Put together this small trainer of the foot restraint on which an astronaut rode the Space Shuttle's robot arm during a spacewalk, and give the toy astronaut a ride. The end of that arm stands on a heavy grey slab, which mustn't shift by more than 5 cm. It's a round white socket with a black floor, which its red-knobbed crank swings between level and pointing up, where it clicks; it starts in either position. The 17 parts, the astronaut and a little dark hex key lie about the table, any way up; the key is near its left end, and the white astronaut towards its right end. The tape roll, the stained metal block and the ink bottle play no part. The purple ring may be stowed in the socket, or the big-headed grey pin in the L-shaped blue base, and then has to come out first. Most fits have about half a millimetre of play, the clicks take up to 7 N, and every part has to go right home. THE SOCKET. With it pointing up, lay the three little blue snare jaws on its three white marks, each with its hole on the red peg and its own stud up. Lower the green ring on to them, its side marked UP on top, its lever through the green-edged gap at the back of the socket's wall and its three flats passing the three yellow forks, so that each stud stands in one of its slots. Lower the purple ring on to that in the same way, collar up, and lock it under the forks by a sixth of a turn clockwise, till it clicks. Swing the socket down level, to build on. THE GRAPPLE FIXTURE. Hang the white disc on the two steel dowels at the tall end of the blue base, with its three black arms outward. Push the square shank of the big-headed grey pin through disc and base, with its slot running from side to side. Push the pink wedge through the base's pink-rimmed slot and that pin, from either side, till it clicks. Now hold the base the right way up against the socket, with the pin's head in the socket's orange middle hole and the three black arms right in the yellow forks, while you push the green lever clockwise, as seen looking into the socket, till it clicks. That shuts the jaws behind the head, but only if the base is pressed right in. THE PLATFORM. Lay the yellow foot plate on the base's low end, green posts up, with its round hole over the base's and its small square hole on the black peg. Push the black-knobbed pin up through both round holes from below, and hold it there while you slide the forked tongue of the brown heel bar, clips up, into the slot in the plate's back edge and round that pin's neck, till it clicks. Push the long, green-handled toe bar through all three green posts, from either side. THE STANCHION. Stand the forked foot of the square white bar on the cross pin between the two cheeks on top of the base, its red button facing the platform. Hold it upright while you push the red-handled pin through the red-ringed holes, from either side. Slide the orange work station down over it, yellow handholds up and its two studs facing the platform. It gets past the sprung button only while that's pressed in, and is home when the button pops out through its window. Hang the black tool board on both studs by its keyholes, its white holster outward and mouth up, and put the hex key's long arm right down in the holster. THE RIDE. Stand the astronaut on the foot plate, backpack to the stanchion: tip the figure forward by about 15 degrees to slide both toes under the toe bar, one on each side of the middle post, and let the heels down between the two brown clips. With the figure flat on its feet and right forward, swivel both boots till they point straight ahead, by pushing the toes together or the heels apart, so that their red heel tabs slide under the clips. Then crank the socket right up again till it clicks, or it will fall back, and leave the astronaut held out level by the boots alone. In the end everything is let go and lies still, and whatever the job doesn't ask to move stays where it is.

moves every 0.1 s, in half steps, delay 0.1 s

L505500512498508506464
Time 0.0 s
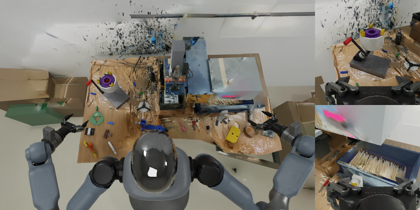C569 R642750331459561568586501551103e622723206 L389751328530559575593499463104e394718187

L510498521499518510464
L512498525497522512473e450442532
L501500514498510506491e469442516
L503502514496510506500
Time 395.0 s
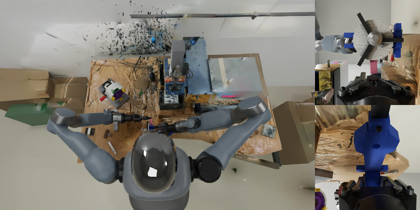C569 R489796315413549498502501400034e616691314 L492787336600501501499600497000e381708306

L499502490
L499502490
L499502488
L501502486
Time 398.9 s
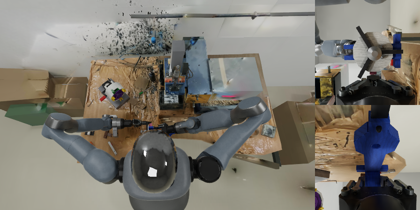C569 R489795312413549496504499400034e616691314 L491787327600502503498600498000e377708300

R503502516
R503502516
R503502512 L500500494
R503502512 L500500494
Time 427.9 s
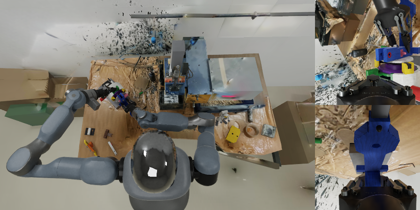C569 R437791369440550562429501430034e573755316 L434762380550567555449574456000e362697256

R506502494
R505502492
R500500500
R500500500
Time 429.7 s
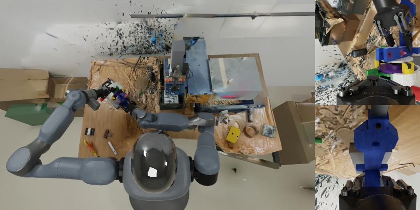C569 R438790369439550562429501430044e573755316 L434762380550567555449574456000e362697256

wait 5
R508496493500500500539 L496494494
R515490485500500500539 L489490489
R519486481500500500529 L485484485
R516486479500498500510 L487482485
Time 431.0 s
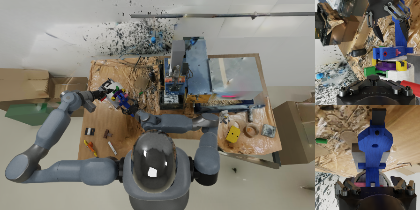C569 R443786363439550562429501430083e580754315 L429758375550567555449574456000e362699249

R513492485500496500500e521482506 L498492496
R515490483500492500500
R518490479500490500500
R518488479500490500500
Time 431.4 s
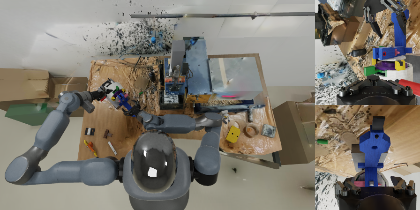C569 R446784360437550560431501427083e583751315 L429758374550567555449574456000e362699248

R518488479500492500500
R518488479500492500500
R518490477500490500500
R518490479500490500500
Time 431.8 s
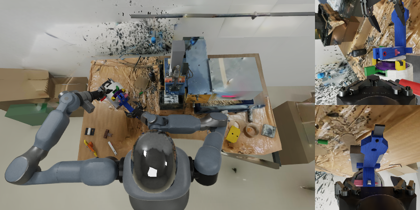C569 R450783356433550556436501423083e590748314 L429757374550567555449574456000e362699248

R518490479500490500500
R518488479500490500500e534468501
R520488478502490500500e534466501
R518488479502490500500
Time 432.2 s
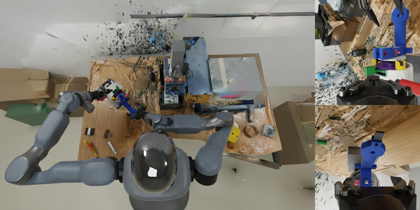C569 R454780351429550550443501418083e597743313 L429757374550567555449574456000e362699248

R518490477500490500500
R516488479500490500500
R519490481500490500500
R518490479500490500500
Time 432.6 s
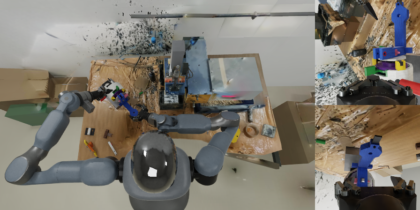C569 R457779347426550545448501415083e603739312 L429757374550567555449574456000e362699248

R520490478500490500500
R518488479500488502500
R519488481500490500500
R521490480502490500500
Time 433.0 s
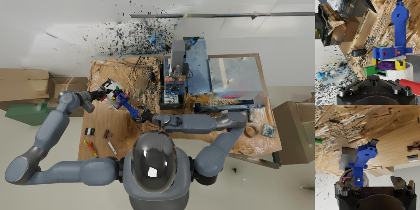C569 R461777343423550539455501411083e609734310 L429757374550567555449574456000e362699248

R516490477500490500500
R519492481500492500500
R518488479500490500500
R520490478500490500500
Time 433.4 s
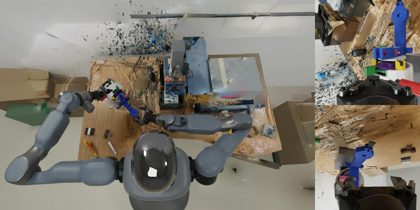C569 R464775339420550534461501408083e614730307 L429757374550567555449574456000e362699248

R519488481500490500500
R518490479500490500500
R518488479502490500500
R518490479500490500500
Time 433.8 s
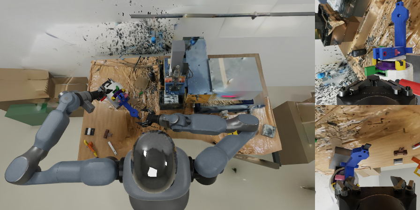C569 R468773334418550528468501405083e619725304 L429757374550567555449574456000e362699248

R517490481500490502500
R519490483500490500500
R520490478500490500500
R518488479502490500500
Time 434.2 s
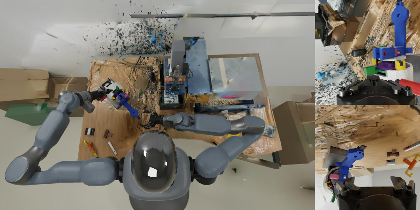C569 R472771330416550521477501403083e624721300 L429757374550567555449574456000e362699248

R518492479500490500500
R518490479500490500500
R519490483500492500500
R519488481500492500500
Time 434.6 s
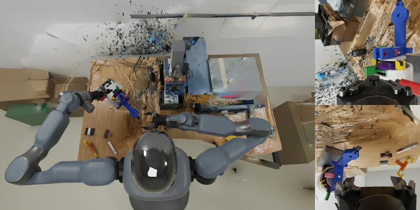C569 R475770326415550515483501402083e627717296 L429757374550567555449574456000e362699248

R519490481500490500500
R518490479502490500500
R519490481502490500500
R518490477500490502500
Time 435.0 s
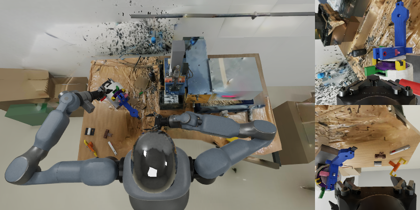C569 R480768320414550508491501400083e630713292 L429757374550567555449574456000e362699248

R519490481500490500500
R519492481500490500500
R520496498496502500500
R521504514490512501500
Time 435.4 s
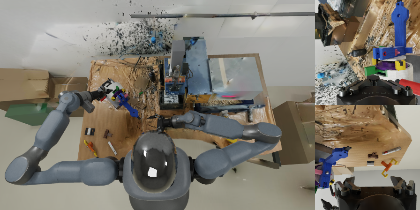C569 R483766318413549504495500400083e633711287 L429757374550567555449574456000e362699248

R521508516490514503500
R522510520490516503500
R515508511492510501500
R515508509494510500500
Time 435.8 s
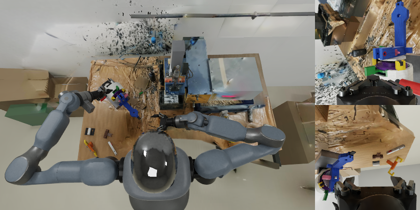C569 R487767321413549509486493401083e635709283 L429757374550567555449574456000e362699248

R521508514492512501500
R523510514490514501500
R523510516490514501500
R517508511492510501500
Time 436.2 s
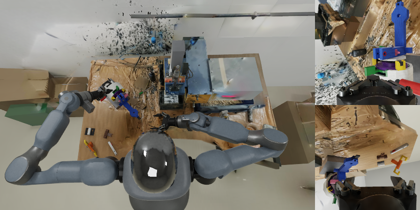C569 R491769324414549514477487404083e636708279 L429757374550567555449574456000e362699248

R519510513492510501500
R521512514492512501500
R525514516492514501500
R525512512490514501500
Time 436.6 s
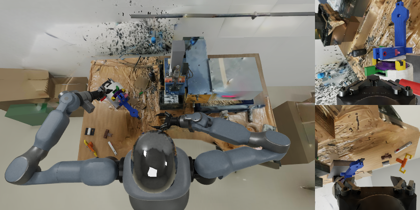C569 R494770326415549517471482406083e637708276 L429757374550567555449574456000e362699248

R525512512492512501500
R525514512492512501500
R525514512492514499500
R527514510492514499500
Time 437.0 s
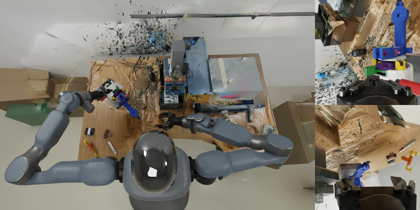C569 R499773329416550522462477410083e638706273 L429757374550567555449574456000e362699248

R525512506492512501500
R525514508492512501500
R519510507494508498500
R521510506494508498500
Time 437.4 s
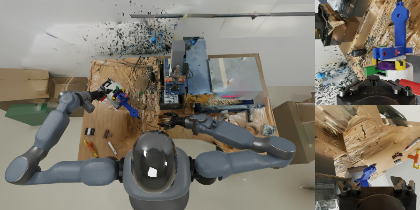C569 R504775331418552526455472415083e639705269 L429757374550567555449574456000e362699248

R523510508494510500500
R527514510492512501500
R529516508492512499500
R529514510494512498500
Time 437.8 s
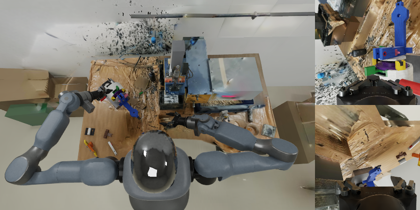C569 R509777333421553530449468420083e640703266 L429757374550567555449574456000e362699248

R523512506494510498500
R524514504494510498500
R526514504494510498500
R529514506492512499500
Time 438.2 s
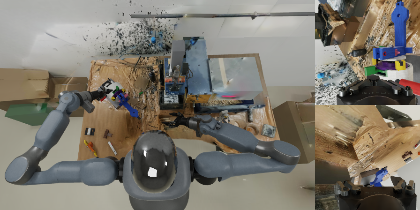C569 R513779334423555533444466425083e640702263 L429757374550567555449574456000e362699248

R529514506492512499500
R530516504494510498500
R530516504494510498500
R518510503496508498500
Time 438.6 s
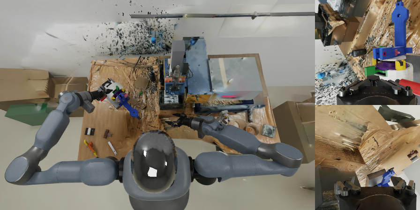C569 R519782335426557536438463431083e641700260 L429757374550567555449574456000e362699248

R518508503496508498500
R522510500494508500500
R528514500494510498500
R530514502494510498500
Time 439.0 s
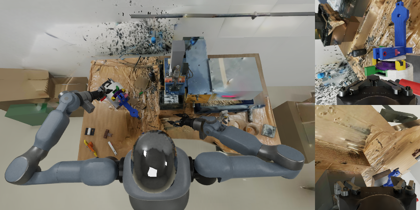C569 R523784336429559538434461436083e641698258 L429757374550567555449574456000e362699248

R528512502492510499500
R528514502492510499500
R522512502496508498500
R524512500496508498500
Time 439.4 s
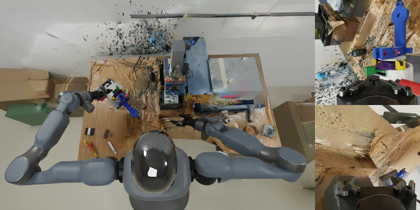C569 R529786336432562540429459443083e641697255 L429757374550567555449574456000e362699248

R526512500494510498500
R530514500494510496500
R530512498494510496500
R530512498494510496500
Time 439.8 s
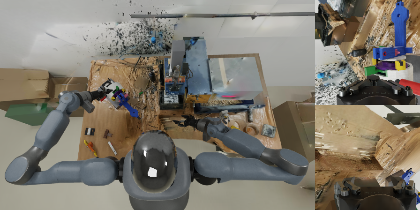C569 R533788336436564542425458449083e641695253 L429757374550567555449574456000e362699248

R528514498494510498500
R524512498494508498500
R528512498494508496500
R530510498496508496500
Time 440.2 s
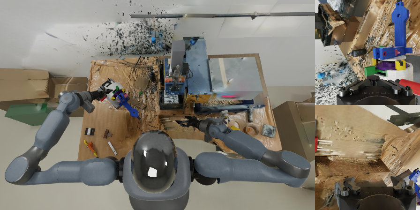C569 R539791336440567543421457456083e641693250 L429757374550567555449574456000e362699248

R530510498496510498500
R530512496494510498500
R532512496494510496500
R532512498494510496500
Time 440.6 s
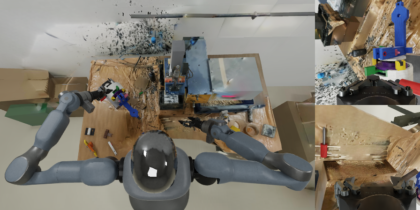C569 R544792336443569544418457462083e641692248 L429757374550567555449574456000e362699248

R530512496494510496500
R520508496498506498500
R520508494498506498500
R526510494496508498500
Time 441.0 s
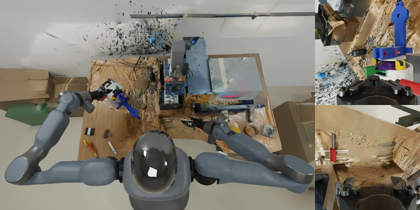C569 R549794335447572546415458467083e640690245 L429757374550567555449574456000e362699248

R530510494494508496500e498482496
R530510494494508496500e498482496
R530510494494508496500
R532510494496510496500
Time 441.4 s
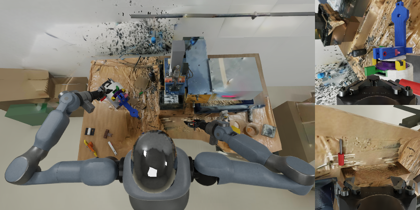C569 R554796334451574545413458474083e640688244 L429757374550567555449574456000e362699248

R532510496496510496500
R522508494496506498500
R522508494496506498500
R527508492496508496500
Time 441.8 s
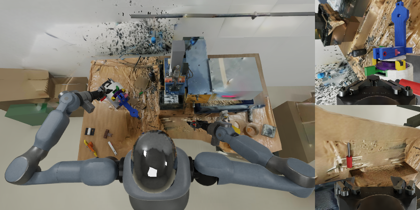C569 R559797334455576546411459480083e640686242 L429757374550567555449574456000e362699248

R531510490494508496500
R529508490494508496500
R531508492496508496500
R529508492496508496500
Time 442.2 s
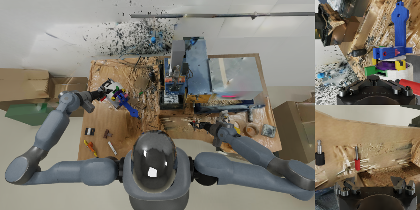C569 R565799332459579546409461486083e639684240 L429757374550567555449574456000e362699248

R531508492494510496500
R525508492496508496500
R525506492496506496500
R527506490496508496500
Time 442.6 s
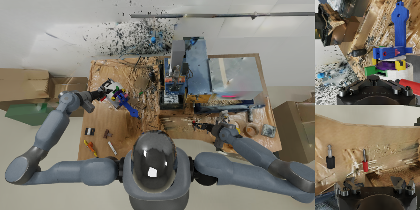C569 R571800330464582545407463493083e638682238 L429757374550567555449574456000e362699248

R531506492496508496500
R529506490496508496500
R531506488494508496500
R529506488494508496500
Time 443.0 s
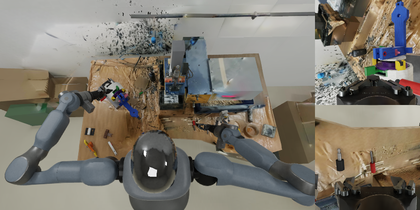C569 R576801329468583545406465498083e638680236 L429757374550567555449574456000e362699248

R531506492496508496500
R525504492498508496500
R525504490496508496500
R525504488496506496500
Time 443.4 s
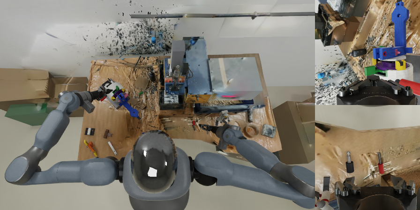C569 R581802327472585544406467504083e637679234 L429757374550567555449574456000e362699248

R529502488496506496500
R531502488496508496500
R531504490496508494500e496482498
R529504490496508494500e496484500
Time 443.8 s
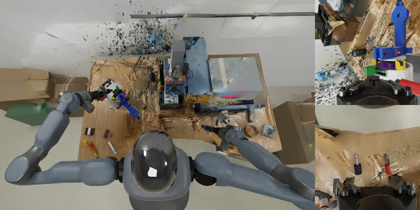C569 R587802325477588542405470511083e636677232 L429757374550567555449574456000e362699248

R529502488496508496500
R525502490496508496500
R525502490496506496500
R525500488496506496500
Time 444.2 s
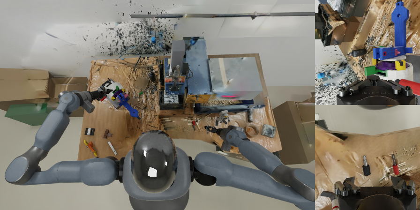C569 R592803323481589541405473516083e635674232 L429757374550567555449574456000e362699248

R531500488496508494500
R531500488496508494500
R529500488496508496500
R529500488496508496500
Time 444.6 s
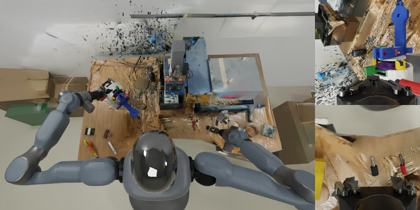C569 R598803320486591539405476522083e634673230 L429757374550567555449574456000e362699248

R531500488496508494500
R523500490498506496500
R523498488498506496500
R527498486496506496500
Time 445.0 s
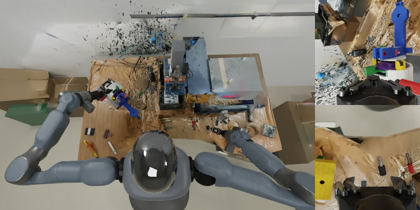C569 R602803319490592537406479526083e634671229 L429757374550567555449574456000e362699248

R529498484494506494500
R529498488496508494500
R529498488496508494500
R529498486496508494500
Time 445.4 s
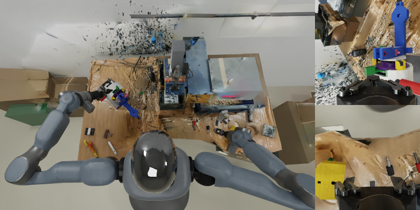C569 R608803316495594535407484532083e633670227 L429757374550567555449574456000e362699248

R529496486496506494500
R523496488498506496500
R523496490498506496500
R527496486496506496500
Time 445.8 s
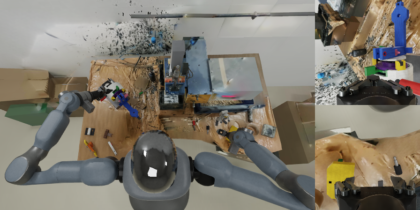C569 R613802313500595532408487536083e632668226 L429757374550567555449574456000e362699248

R529496484496508494500e494482500
R531494486496508494500e494482500
R525494486496506494500
R527494488498506494500
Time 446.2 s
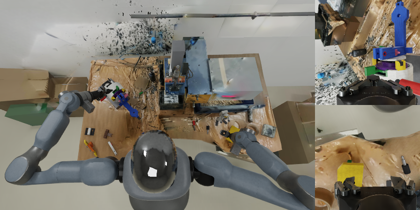C569 R619801310505596529409492541083e630666226 L429757374550567555449574456000e362699248

R523496488498506496500
R521496488496506496500
R517496491496504496500
R516500495
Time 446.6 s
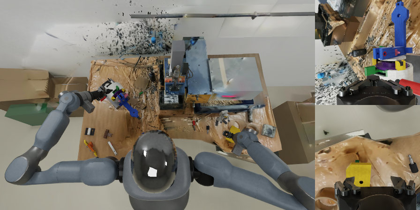C569 R622800308508596527411495545083e630665225 L429757374550567555449574456000e362699248

R516506495500504498500
R515508493498504496500
R512508493
R510508497498502498500
